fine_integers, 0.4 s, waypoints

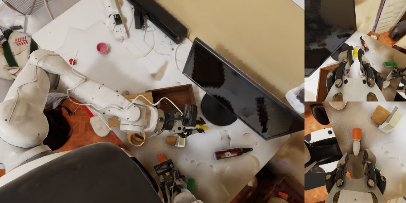R 239 -55 43, 13 56 -82, 97 -25 -2, 44. L 423 8 205, 70 -64 -30, -68 -73 -5, 13. Camera 200 -2 1041, 17 22 -96, 79 -61 0
23938,-5501,4266,-21189,-16349,-6518,4448,42306,759,20479,20804,-8661,15547,1276

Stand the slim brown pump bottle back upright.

30942,-9603,6325,-23990,-10626,-5640,4956,42304,769,20461,20802,-8660,15539,0
